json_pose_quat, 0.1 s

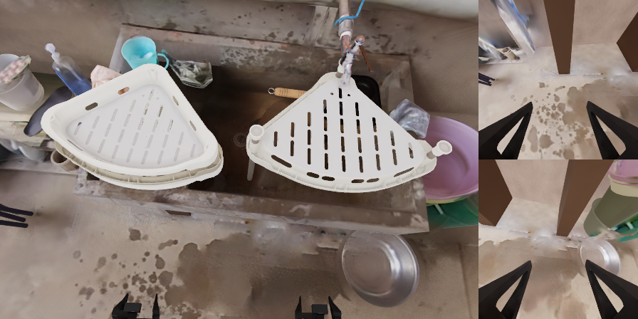R 602 -284 -346, 78 -7 -62, 3 -99 16, 89. L 593 275 -346, 79 5 -61, -2 -99 -11, 89. Base. Camera 687 -20 677, 36 0 -93, 3 -100 2
{"right": {"position": [0.602, -0.284, -0.346], "rotation": [0.064, 0.900, 0.048, 0.429], "gripper": 0.089}, "left": {"position": [0.593, 0.275, -0.346], "rotation": [0.046, -0.897, 0.034, -0.438], "gripper": 0.089}, "base": [0.000, 0.000, 0.000]}

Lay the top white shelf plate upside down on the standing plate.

{"left": {"position": [0.594, 0.275, -0.346]}, "base": [0.009, 0.004, 0.000]}
